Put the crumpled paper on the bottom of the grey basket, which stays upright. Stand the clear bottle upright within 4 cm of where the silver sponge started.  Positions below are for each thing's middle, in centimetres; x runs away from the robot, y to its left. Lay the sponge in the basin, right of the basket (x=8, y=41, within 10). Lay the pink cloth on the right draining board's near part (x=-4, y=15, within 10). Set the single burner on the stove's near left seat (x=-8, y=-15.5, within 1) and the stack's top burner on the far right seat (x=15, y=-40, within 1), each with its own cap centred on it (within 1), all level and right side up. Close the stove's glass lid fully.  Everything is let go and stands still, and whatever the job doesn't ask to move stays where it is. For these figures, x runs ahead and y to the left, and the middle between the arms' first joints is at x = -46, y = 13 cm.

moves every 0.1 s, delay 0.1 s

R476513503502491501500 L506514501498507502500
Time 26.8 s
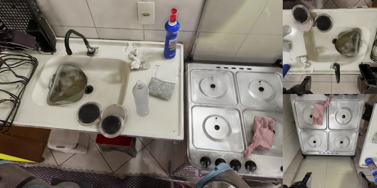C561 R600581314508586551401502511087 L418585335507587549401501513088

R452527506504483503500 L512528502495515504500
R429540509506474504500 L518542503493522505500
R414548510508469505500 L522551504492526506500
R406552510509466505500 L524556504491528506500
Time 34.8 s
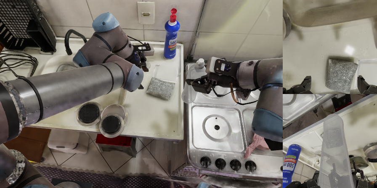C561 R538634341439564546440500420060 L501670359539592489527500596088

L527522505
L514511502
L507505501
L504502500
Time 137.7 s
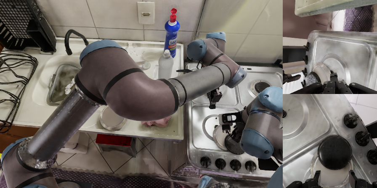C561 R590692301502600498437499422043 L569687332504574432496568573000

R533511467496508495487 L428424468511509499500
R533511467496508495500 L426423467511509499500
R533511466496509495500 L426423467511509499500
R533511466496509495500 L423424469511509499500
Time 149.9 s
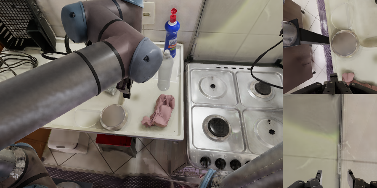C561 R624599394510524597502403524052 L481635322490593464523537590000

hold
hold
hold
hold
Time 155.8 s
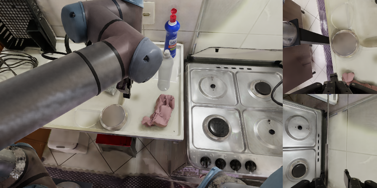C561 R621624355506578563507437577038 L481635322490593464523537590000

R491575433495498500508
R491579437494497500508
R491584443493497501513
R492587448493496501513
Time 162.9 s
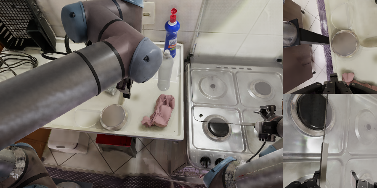C561 R617691319501586550502450586060 L481635322490593464523537590000

R500518498
R500518498
R500517498
R500515496
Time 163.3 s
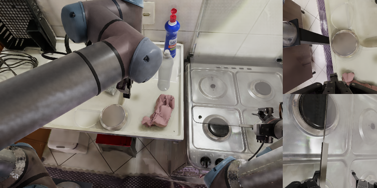C561 R617696318501586550502450586060 L481635322490593464523537590000

R499513494
R499505489498500500500
R499499485
R499487485494500501500
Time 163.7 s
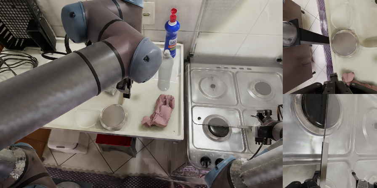C561 R617698317502586550502450586060 L481635322490593464523537590000

R499476486492499501500
R499464490489499501500
R498455493487499500500
R497447495484499500500
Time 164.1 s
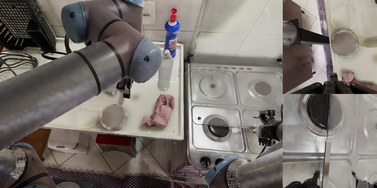C561 R617692314501590545502455589060 L481635322490593464523537590000

R497441496483499500500
R497453497486499500500
R497466498490499500500
R497480498494500500500
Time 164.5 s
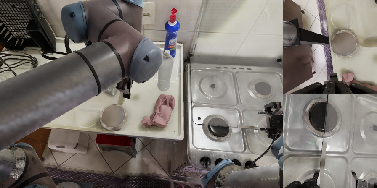C561 R617679314501594533501467594060 L481635322490593464523537590000

R498490498497500500500
R499495499
R499498499
hold
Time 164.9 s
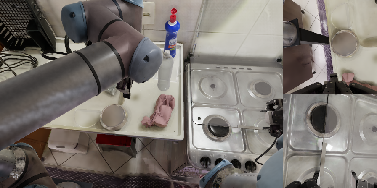C561 R617677314501595531501469595060 L481635322490593464523537590000

hold
hold
hold
hold
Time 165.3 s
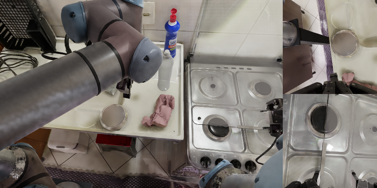C561 R616677313501595531501469595060 L481635322490593464523537590000

L500500500500500500540
L500500500500500500540
L500500500500500500540
L500500500500500500540
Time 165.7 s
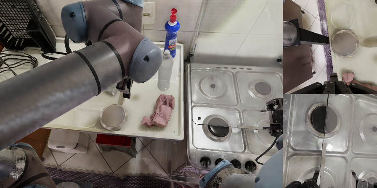C561 R616677314501595531501469595060 L481635322490593464523537590012

L500500500500500500540
L500500500500500500540
L500500500500500500540
L500500500500500500540
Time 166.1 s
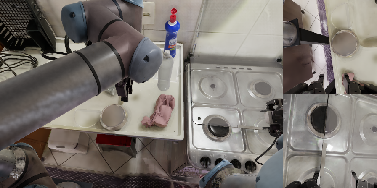C561 R616677314500595531501469595060 L481635322490593464523537590049

L500500500500500500539
L500500500500500500526
L500500500500500500512
L500500500500500500508
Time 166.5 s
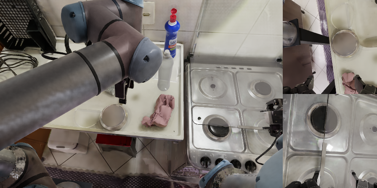C561 R616677313500595531501469595060 L481635322490593464523537590086

hold
hold
hold
hold
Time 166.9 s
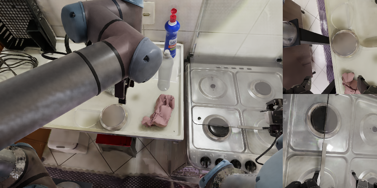C561 R616677313500595531501469595060 L481635322490593464523537590088

hold
hold
hold
hold
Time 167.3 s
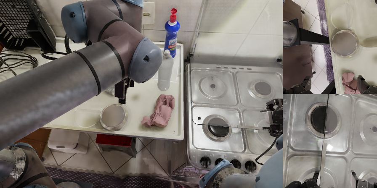C561 R616677313500595531501469595060 L481635322490593464523537590088

hold
hold
hold
hold
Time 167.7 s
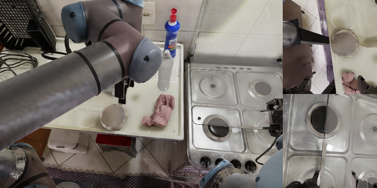C561 R616677313500595531501469595060 L481635322490593464523537590088

hold
hold
hold
hold
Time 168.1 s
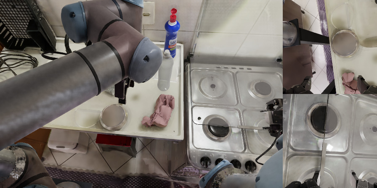C561 R616677313500595531501469595060 L481635322490593464523537590088

done
